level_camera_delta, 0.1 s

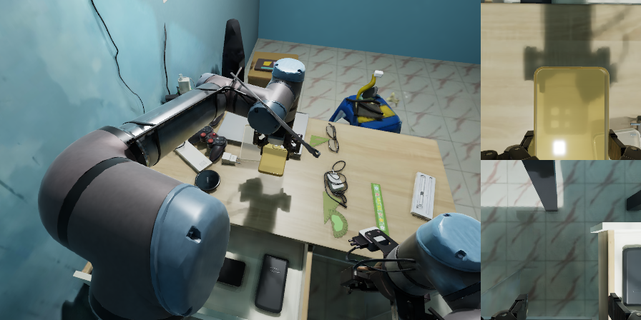R 287 633 130, 0 100 0, -97 0 26, 88. L 115 651 547, 0 100 0, -97 0 26, 79. Camera 762, 0 78 63, 100 -1 0

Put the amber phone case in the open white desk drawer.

R500500500500500500500 L500496500500500500484
